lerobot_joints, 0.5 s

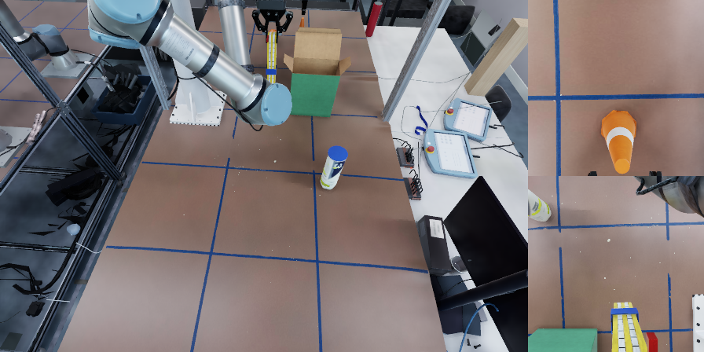R joints 53 -26 129 -163 124 137, 384 -184 491, 0 0 -100, -100 2 0, 33. L joints -78 -96 -99 -87 -135 -17, 540 662 218, 0 0 -100, -2 -100 0, 50. Camera 421 -1128 995, -4 57 -82, 100 7 0
{"right_j1.pos": 53.5, "right_j2.pos": -26.1, "right_j3.pos": 128.7, "right_j4.pos": -162.8, "right_j5.pos": 123.6, "right_j6.pos": 136.9, "right_grip.pos": 37, "left_j1.pos": -78.2, "left_j2.pos": -96.1, "left_j3.pos": -99.3, "left_j4.pos": -87.3, "left_j5.pos": -134.8, "left_j6.pos": -16.8, "left_grip.pos": 57}

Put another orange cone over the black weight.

{"right_j1.pos": 53.5, "right_j2.pos": -26.1, "right_j3.pos": 128.7, "right_j4.pos": -162.8, "right_j5.pos": 123.6, "right_j6.pos": 136.9, "right_grip.pos": 0, "left_j1.pos": -77.5, "left_j2.pos": -96.0, "left_j3.pos": -98.3, "left_j4.pos": -89.1, "left_j5.pos": -134.7, "left_j6.pos": -17.8, "left_grip.pos": 57}
